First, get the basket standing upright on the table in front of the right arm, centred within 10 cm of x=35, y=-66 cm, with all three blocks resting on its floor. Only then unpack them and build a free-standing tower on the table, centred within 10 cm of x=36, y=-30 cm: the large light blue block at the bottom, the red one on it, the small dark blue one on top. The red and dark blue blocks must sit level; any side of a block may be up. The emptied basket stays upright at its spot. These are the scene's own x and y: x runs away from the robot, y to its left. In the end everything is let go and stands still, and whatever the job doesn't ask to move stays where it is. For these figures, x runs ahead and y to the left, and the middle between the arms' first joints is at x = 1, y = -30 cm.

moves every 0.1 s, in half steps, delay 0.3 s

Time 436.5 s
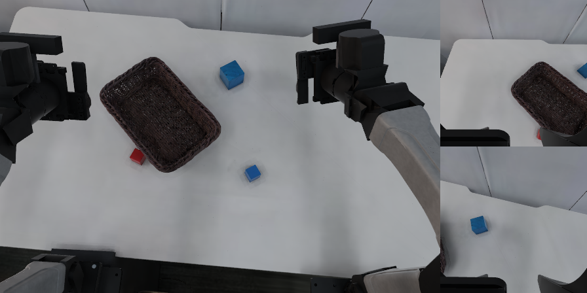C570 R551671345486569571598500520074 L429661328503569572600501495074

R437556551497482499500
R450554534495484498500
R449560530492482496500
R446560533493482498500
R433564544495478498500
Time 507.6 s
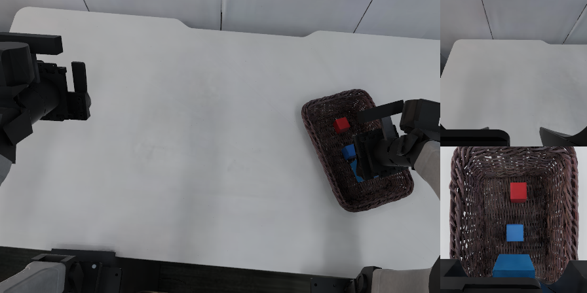C570 R589697309490593536596499528046 L429661328503569572600501495074

R428458481487508500490
R430472494491510499490
R428486506495510498490
R451488506495512498490
R454494514499512498490
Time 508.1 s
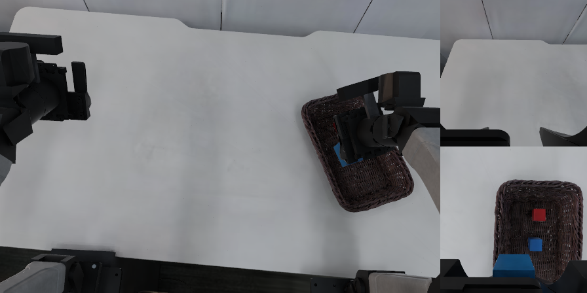C570 R572688311488594533595501531046 L429661328503569572600501495074

R449496524504510499490
R438502536508510497490
R447496535508506499490
R446494540511508501490
R444494545513508500490
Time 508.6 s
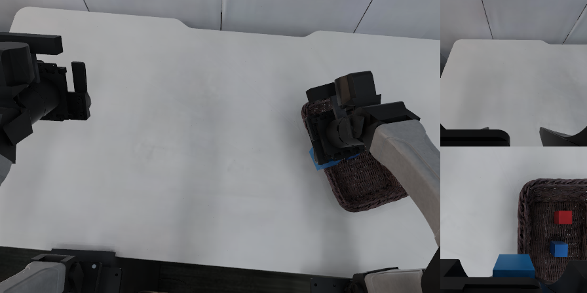C570 R559694310490596527595502530046 L429661328503569572600501495074

R432500549513508500490
R440494542511506501490
R440496542511508502490
R440496546511508502490
R428502550511508501490
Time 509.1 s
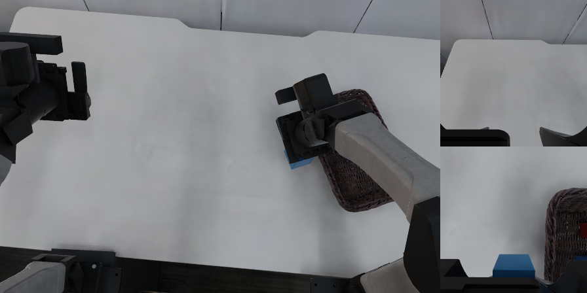C570 R546700313491596526595501531046 L429661328503569572600501495074

R440496542511506501490
R438496541511506502490
R438496542510506503490
R432500549509506501490
R438498542509506501490
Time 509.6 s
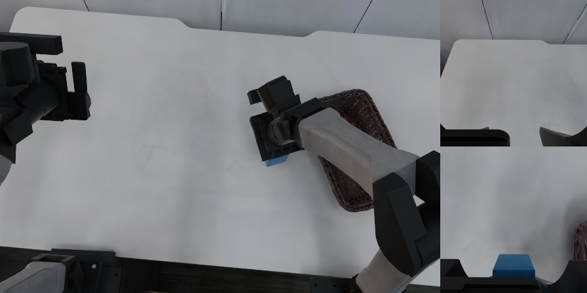C570 R534706316491596527596500530046 L429661328503569572600501495074

R447492535509504501490
R456488532509506501490
R461486535509506501490
R467484533507504502490
R472482529507504502490
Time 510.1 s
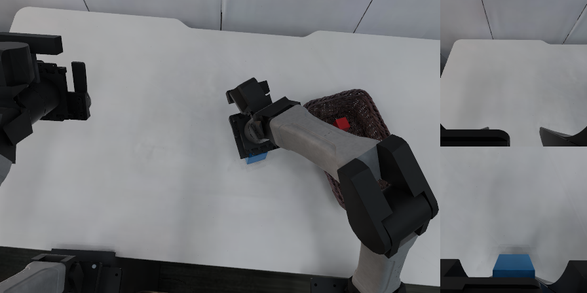C570 R523712320492596528596500529046 L429661328503569572600501495074

R476480527507504502490
R478480527507502502490
R478480527507502502490
R478480527507502502490
R479478524506502500490
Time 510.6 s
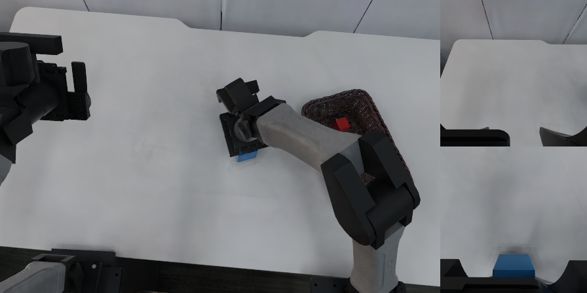C570 R518714322492595529596500528046 L429661328503569572600501495074

R484476522506502500490
R488474521506502500490
R494472519
R496472520
R496472520
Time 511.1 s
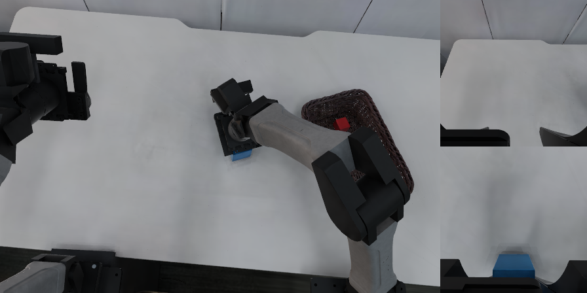C570 R515716323492595529596500528046 L429661328503569572600501495074

R496472518
R498476513
R505486502
R509494495
R508496493
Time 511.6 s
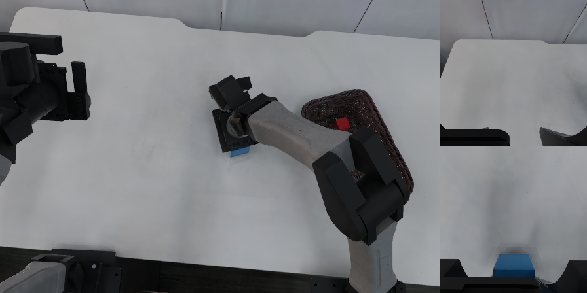C570 R514713326490594533596500527046 L429661328503569572600501495074

R505496496
R502494499
R499494503
R497494503
R497494503
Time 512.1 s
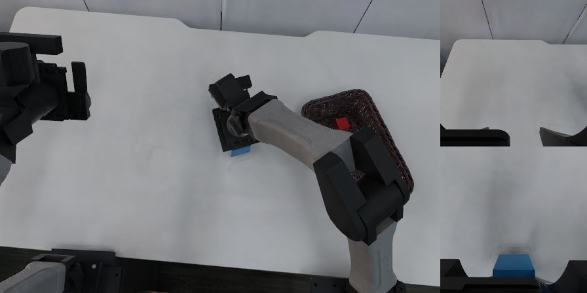C570 R515713325492595531596499527046 L429661328503569572600501495074

R499496503
R499496503
R499496503
R498496501
R498496501
R498496501
R494504502
R491512503503500503490
R490518501
R491526503
R493530498
R498534494
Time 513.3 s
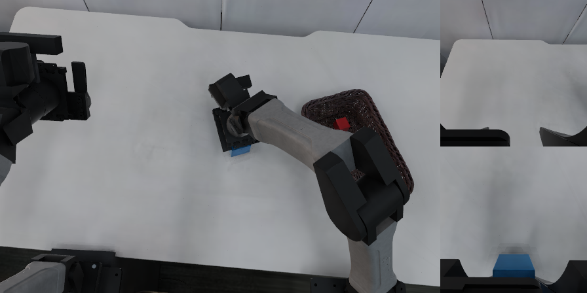C570 R515713326492595532596499527046 L429661328503569572600501495074

R501538489
R503540484495500498490
R505540484494500496490
R505538484492500496490
R505538484492498496490
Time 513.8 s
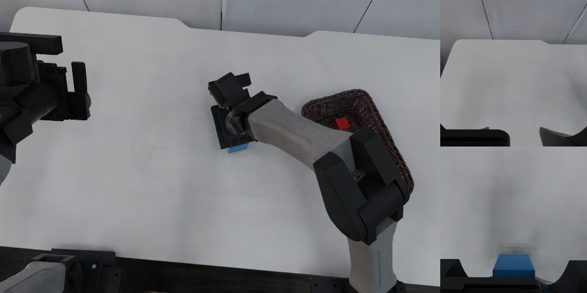C570 R513713327490593534596501526046 L429661328503569572600501495074

R505538484492498496490
R505538484494498496528
R505536484494498496528
R504528486495500498527
R502516493497500499508
R501506497
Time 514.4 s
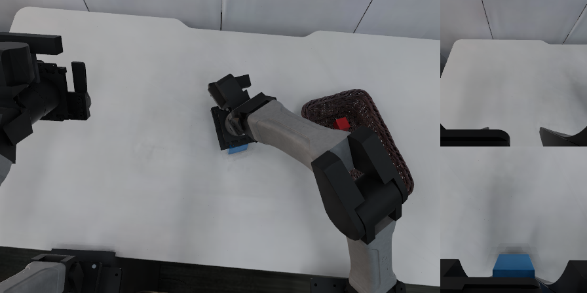C570 R514715326491594533596500527065 L429661328503569572600501495074

hold
hold
hold
R501480496
R502464493
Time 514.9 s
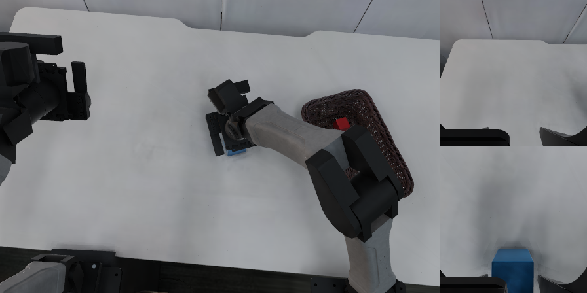C570 R514718325491594532596500527074 L429661328503569572600501495074

R506422481
R509378471
R521336468500500500500
R514358480
R525354485501500502500
R552390491
R579408490492498496500
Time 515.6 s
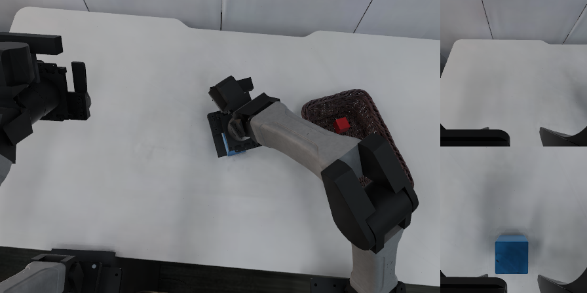C570 R515704321492595531596500527074 L429661328503569572600501495074

R594418497493498498500
R574432500496496499500
R568448502496492499500
R569460504496488501500
R581466508494488502500
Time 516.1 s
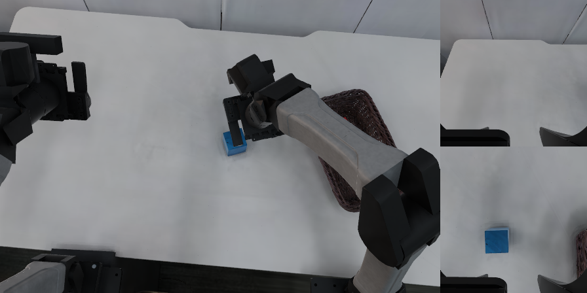C570 R528692323495595530597498522074 L429661328503569572600501495074

R572466507497490503500
R574474506496490501495
R571482503496488501495
R580488504494488502500
R568488500496488501500
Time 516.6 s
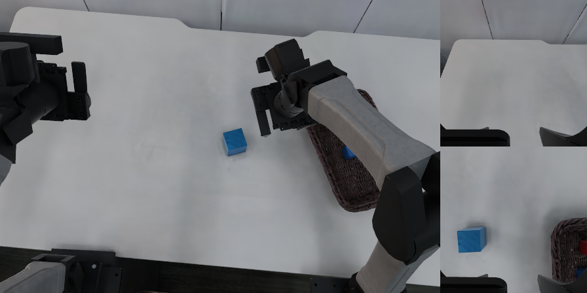C570 R541691327496596527598498522071 L429661328503569572600501495074

R572492505496488501500
R570498506494488502500
R576504512494488502500
R565504509494490502500
R565510511494488500500
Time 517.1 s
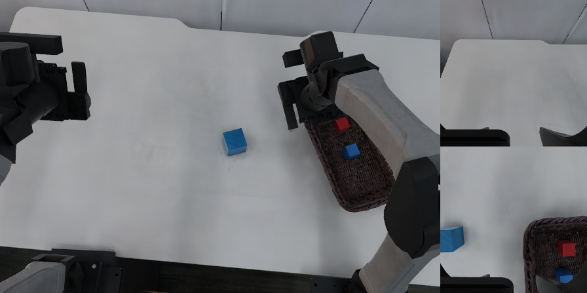C570 R555692330495597525597499524068 L429661328503569572600501495074

R565512516494488500500
R569510523494488502500
R564504525496490501500
R555494525499490503500
R543490521499488503500
